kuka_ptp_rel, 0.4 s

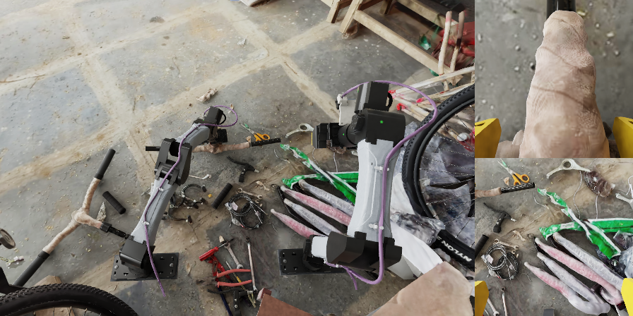R joints -13 77 97 -83 -6 -10, 277 -317 488, 47 0 -88, -3 -100 -1, 93. L joints -22 168 135 -35 -8 -24, 573 67 58, 40 -1 -91, 7 -100 5, 79. Camera -130 -30 1123, 49 -1 -87, -3 -100 -1

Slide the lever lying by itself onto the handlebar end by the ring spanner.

L: PTP_REL {A1 -1.58, A2 -11.62, A3 -8.91, A4 -4.15, A5 0.05, A6 -0.03}
L: GRIP(71.6)
